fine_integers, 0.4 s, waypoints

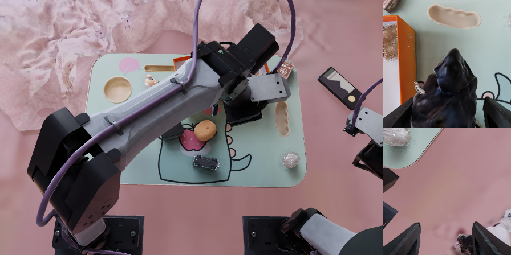R 169 -374 136, 5 5 -100, 68 -74 -1, 46. L 285 -121 134, 9 -39 -92, -98 -19 -2, 58. Camera 48 4 714, 30 0 -95, 1 -100 0
16910,-37402,13565,-28978,-11254,-955,4644,28496,-12087,13433,21992,-18222,4790,5822

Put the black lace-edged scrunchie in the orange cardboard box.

16904,-37394,13564,-28980,-11249,-953,4722,39582,-5525,12764,23338,-16705,5112,5352
